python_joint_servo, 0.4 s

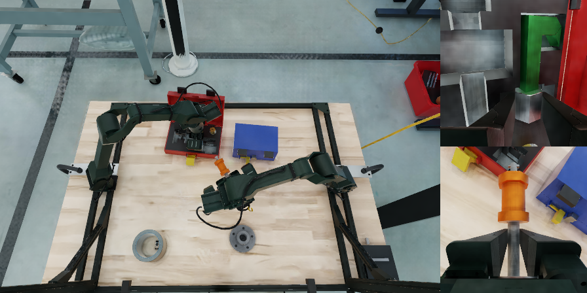R joints 15 128 112 -77 37 -107, -4 -25 119, 59 10 -80, 46 -86 22, 14. L joints 27 119 87 -46 -15 -146, 234 93 41, 32 -4 -95, 94 -10 32, 20. Camera -304 10 1007, 43 -1 -90, 0 -100 1
right.servo_j([0.262, 2.242, 1.956, -1.350, 0.637, -1.862])
right.gripper.move(0.014)
left.servo_j([0.468, 2.082, 1.512, -0.811, -0.268, -2.546])
left.gripper.move(0.020)

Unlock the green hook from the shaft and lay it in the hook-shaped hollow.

right.gripper.move(0.000)
left.servo_j([0.470, 2.074, 1.507, -0.811, -0.266, -2.536])
left.gripper.move(0.035)
